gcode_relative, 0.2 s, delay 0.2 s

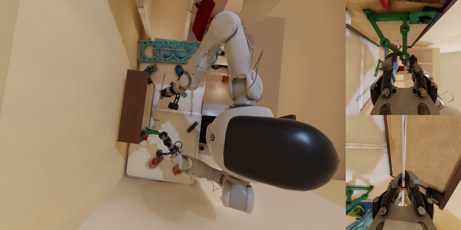R 425 -216 243, 68 31 -66, 70 1 72, 7. L 389 50 242, 71 -70 4, 3 9 100, 28. Camera 323 -55 1189, 1 -4 -100, -99 -12 0

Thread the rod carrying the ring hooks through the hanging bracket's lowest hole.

T1 G91 G1 X0.0 Y0.0 Z0.0 A0.0 B0.0 C0.0 S0.0
T2 G91 G1 X-0.5 Y0.3 Z0.5 A0.0 B-0.2 C0.1 S11.8
